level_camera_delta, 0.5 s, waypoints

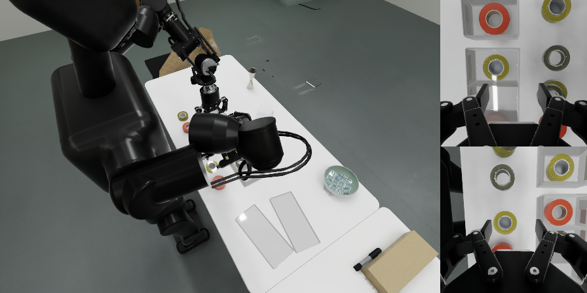R -20 754 487, -13 96 26, 88 -1 47, 71. L -25 718 634, 10 98 -15, -89 2 -46, 64. Camera 846, 0 82 57, 100 0 0

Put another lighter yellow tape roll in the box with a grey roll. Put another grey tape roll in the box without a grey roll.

R486553487488498494501 L418570502499501502506
